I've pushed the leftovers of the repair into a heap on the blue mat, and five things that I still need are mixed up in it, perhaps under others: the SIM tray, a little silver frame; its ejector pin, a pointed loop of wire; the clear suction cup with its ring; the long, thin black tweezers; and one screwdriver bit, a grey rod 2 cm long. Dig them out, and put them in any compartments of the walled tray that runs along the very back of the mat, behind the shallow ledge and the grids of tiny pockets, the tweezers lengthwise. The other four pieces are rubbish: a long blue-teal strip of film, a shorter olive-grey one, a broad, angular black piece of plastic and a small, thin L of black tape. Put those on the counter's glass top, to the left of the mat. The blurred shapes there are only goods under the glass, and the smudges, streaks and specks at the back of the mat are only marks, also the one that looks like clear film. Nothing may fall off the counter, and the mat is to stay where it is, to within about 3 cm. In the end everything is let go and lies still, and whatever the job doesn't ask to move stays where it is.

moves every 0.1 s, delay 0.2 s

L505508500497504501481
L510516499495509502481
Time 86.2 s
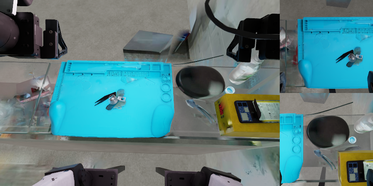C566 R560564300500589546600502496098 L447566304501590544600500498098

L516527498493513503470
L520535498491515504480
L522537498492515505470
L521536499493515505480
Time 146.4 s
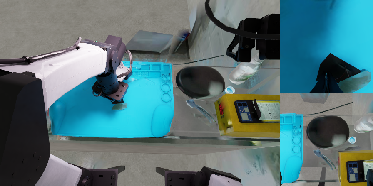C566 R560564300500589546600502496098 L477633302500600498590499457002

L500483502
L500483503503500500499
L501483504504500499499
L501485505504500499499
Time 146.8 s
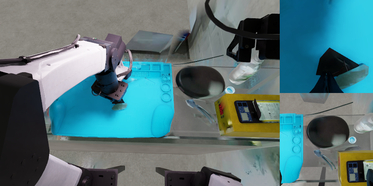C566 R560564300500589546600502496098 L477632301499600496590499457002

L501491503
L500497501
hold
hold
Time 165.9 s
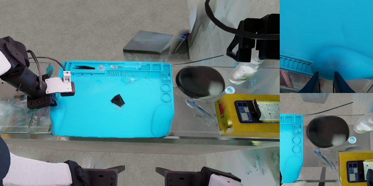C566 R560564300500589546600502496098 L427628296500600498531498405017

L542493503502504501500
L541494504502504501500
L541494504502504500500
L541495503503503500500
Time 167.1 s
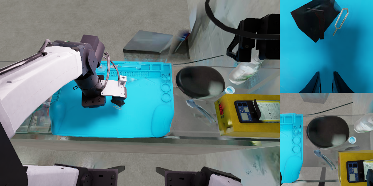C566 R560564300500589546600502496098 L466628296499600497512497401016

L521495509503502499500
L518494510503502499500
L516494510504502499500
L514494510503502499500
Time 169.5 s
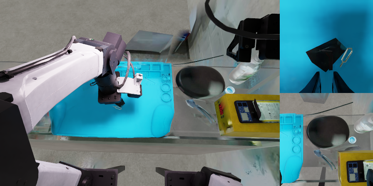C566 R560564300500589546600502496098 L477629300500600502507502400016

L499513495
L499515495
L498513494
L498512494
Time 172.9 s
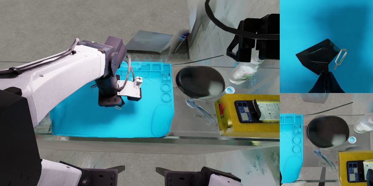C566 R560564300500589546600502496098 L477631298498600497507498400004

L501493503
L501497501
hold
hold
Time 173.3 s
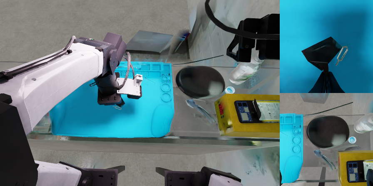C566 R560564300500589546600502496098 L477628299499600500507500400004

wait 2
L491500503500498500497
L483500505500495500497
L471500508500492500497
L462500509500492500497
L459499509500492500497
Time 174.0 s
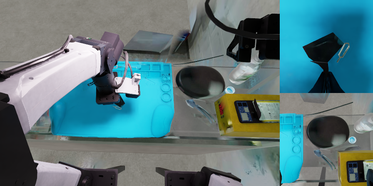C566 R560564300500589546600502496098 L475628299499600500510500401004

L459499509500494500497
L459500509500495500497
L459501509499495500497
L459503508498495500497
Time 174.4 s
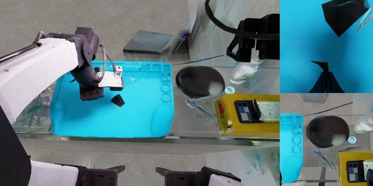C566 R560564300500589546600502496098 L461627303499600501523501403004

L459506507497495500497
L459507506497495500497
L459507505497495499497
L460506506497494499497
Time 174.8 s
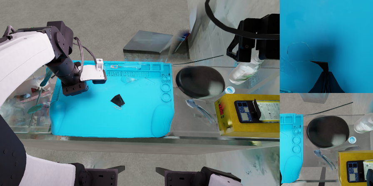C566 R560564300500589546600502496098 L449625306499600503531503405004

L460507506497494499497
L460507506497494499497
L460508505496494499497
L460508505496494499497
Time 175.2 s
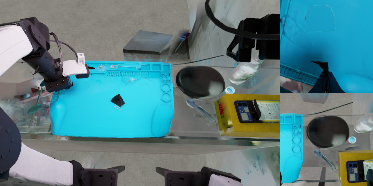C566 R560564300500589546600502496098 L433625310498600503541503409004

L460508505496494498497
L461508504496494498497
L461509503496494498497
L461509503496494498497
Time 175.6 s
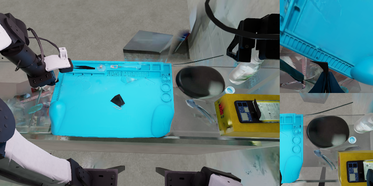C566 R560564300500589546600502496098 L419624313498600503550503413004

L461510503496493498497
L461511503496493498497
L462512503496493497497
L475512499496496497497
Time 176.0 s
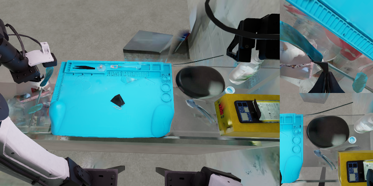C566 R560564300500589546600502496098 L406624317497600503557504418004

L479518498496496497497
L484522496495496496497
L482524499496496497497
L486522498496497497497
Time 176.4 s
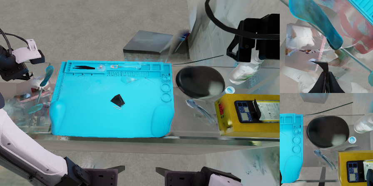C566 R560564300500589546600502496098 L396624319497600503563504422004

L493523496497496497497
L496523497497496498497
L497524498498495498497
L497526497498495498497
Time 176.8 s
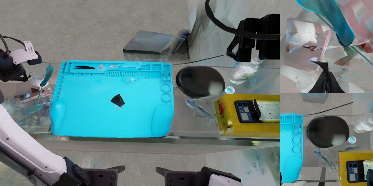C566 R560564300500589546600502496098 L392628319498600501565502424004

L498527497497496498497
L499528496497497497497
L499528495497497497497
L499527495497498497497
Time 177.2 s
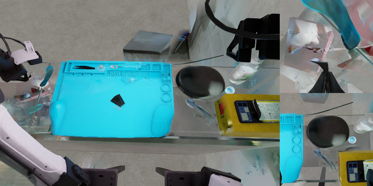C566 R560564300500589546600502496098 L391629320498600502567503426004

L499525496497498497497
L499523496497498498514
L500521495497499498508
L500519495497499498505
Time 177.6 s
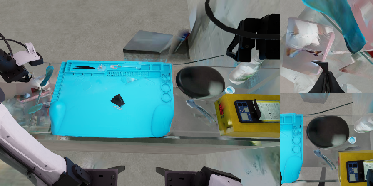C566 R560564300500589546600502496098 L391632320498600502568503427005

L500519495497499498500
L501519494497499497500
L501517494497499497500
L501511495498499498500
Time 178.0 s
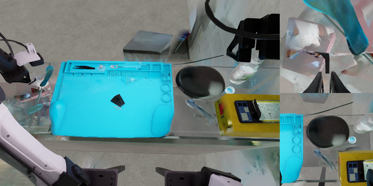C566 R560564300500589546600502496098 L391633320498600502568503427011

L500504498
hold
hold
hold
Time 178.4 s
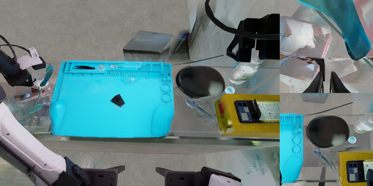C566 R560564300500589546600502496098 L391637319500600499569499427011

L498493503
L497487505
L498477505
L500470504500499500500
L514471498499499499513
L527473493499499499513
L539476491499499500520
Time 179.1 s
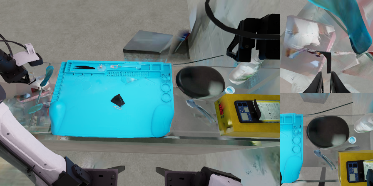C566 R560564300500589546600502496098 L390633320499600500569500428014

L545475492501499501513
L545477495503499502520
L541481497504498503513
L539485498504497503520
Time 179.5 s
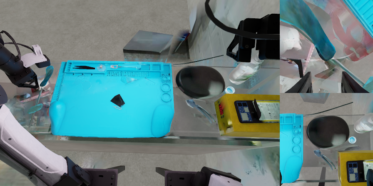C566 R560564300500589546600502496098 L401631316502600495570495429039

L538486499505497503513
L539486499505498503507
L539486499505498503500
L539486500505497503500
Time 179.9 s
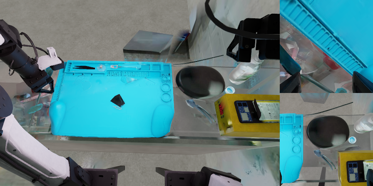C566 R560564300500589546600502496098 L415630312502600495571495430062

L539487499505497502500
L539488498505497502500
L539488498505497502500
L540488498505497502500
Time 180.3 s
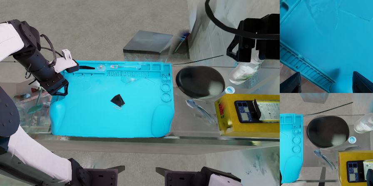C566 R560564300500589546600502496098 L428630309501600495572496431062

L541489498505497502500
L541489497505496501500
L540490497504496501500
L540490497504496501500
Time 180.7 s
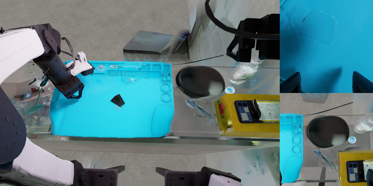C566 R560564300500589546600502496098 L442630307500600495573497431062

L541490497504496501500
L541490495504496501500
L541490495505495500500
L540490495505495500500
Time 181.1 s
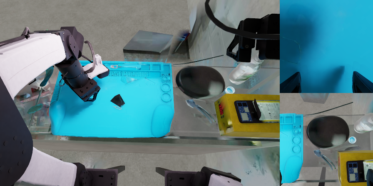C566 R560564300500589546600502496098 L453630304500600495573497432062

L538491496505495500500
L528491499504496500500
L524491500504496500500
L521491500504496500500
